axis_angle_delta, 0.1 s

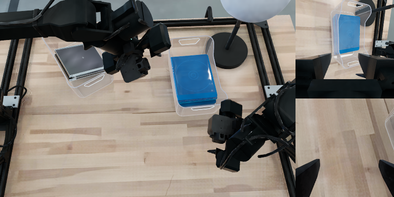R -122 -202 93, 10 46 -88, 97 -23 0, 71. L 70 -28 237, 21 -54 -82, 4 -83 56, 53. Camera -309 -14 808, 41 -1 -91, -4 -100 -1

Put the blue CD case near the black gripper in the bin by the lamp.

right position: 0.0 0.0 0.0; gripper: 7.0
left position: -1.3 5.6 4.2; rotation: -0.67 0.51 -0.54 3.0; gripper: 5.4
